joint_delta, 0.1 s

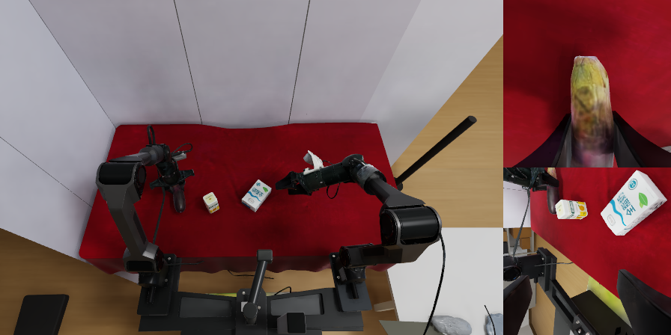R joints 2 79 -39 62 64 -39, 213 -114 212, 2 82 -57, 16 -57 -81, 77. L joints -1 113 -59 -4 47 -18, 306 285 36, -11 -6 -99, 32 -95 3, 31. Camera -186 2 1013, 51 -1 -86, -2 -100 0

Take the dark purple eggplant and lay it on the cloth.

R500500500500500500501 L497519509509472486469
